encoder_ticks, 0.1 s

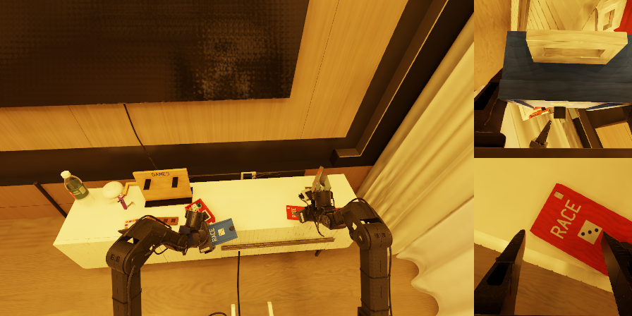R joints 2 104 -60 -23 12 -12, 484 -267 77, 64 25 -73, 34 -94 -2, 62. L joints -28 99 -52 -17 2 -121, 388 132 68, 45 -37 -81, 89 27 37, 84. Camera -51 62 965, 70 -5 -71, -6 -100 1
2072,3228,1362,1784,2186,1916,62,1734,3176,1457,1855,2073,675,84

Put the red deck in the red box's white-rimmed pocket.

1945,3240,1397,1737,2240,1928,62,1784,3080,1613,1746,2065,850,68
